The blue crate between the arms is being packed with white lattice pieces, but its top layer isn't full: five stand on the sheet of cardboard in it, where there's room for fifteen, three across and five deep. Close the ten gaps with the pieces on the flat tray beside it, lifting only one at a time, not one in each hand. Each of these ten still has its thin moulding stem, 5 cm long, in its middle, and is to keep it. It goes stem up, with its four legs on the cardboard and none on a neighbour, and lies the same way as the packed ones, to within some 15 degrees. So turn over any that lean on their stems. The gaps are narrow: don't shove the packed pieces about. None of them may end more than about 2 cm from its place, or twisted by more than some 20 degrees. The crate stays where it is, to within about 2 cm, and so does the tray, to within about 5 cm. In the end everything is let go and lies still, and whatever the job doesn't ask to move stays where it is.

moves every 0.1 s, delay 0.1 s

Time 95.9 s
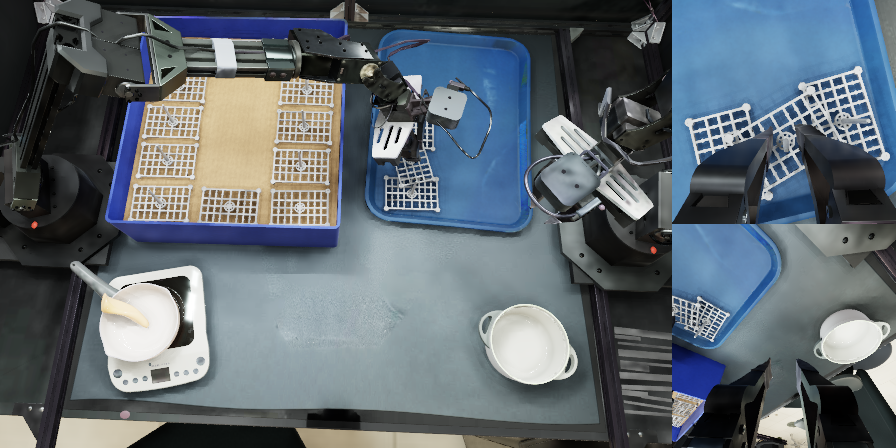C571 R568658309470593478559500419023 L535692348543589485532500595015

L500500501500500500485
L500500501500500500485
L500500501500499500495
hold
hold
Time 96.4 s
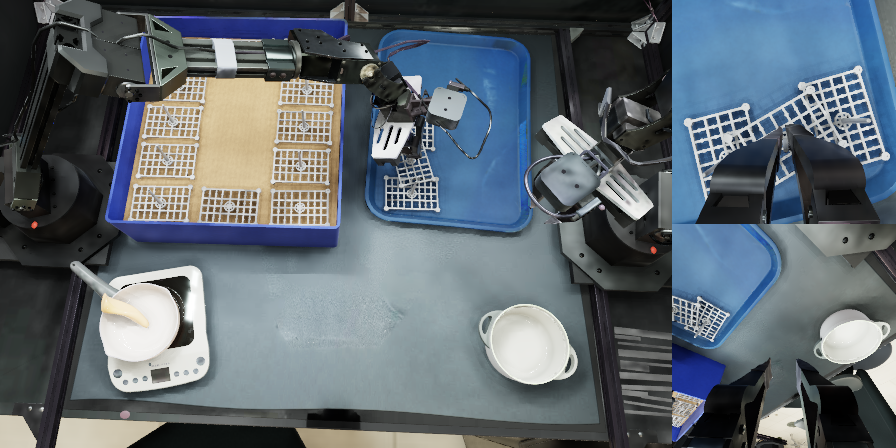C571 R568658309470593478559500419023 L535692348543589485532500595001

hold
L500483501
L500466500
L498440502501498499499
L498417503501496497499
L482412510502487496499
L466419516502478496499
